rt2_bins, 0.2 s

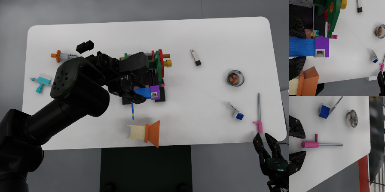R 242 -504 21, 85 -8 -53, -10 -100 0, 28. L 413 -2 172, -14 -52 -84, -98 -4 19, 38. Camera 284 -8 867, 17 1 -99, -3 -100 -1

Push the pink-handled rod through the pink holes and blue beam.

0 132 128 126 128 128 128 182 130 127 128 128 128 128 189
